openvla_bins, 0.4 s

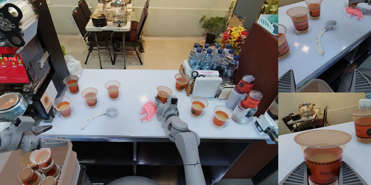R 137 42 1053, -9 -36 93, 98 15 16, 66. L -378 197 801, 46 11 88, 77 45 -46, 119. Camera 787, 2 -73 -68

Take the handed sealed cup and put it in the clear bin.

109 117 102 135 113 110 131 149 117 129 128 130 129 255
